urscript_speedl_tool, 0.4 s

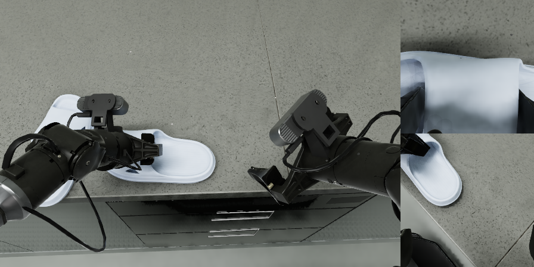R 116 469 210, -51 73 46, 67 0 74, 99. L -126 593 271, 21 86 46, 98 -18 -10, 67. Camera 633, 0 89 45, 100 0 0

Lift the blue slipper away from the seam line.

speedl(in_tool([0.000, 0.000, 0.000, 0.00, 0.00, 0.00]), a=5) # right
rq_move(1) # right
speedl(in_tool([0.027, 0.017, -0.044, -0.04, -0.02, 0.08]), a=5) # left
rq_move(187) # left
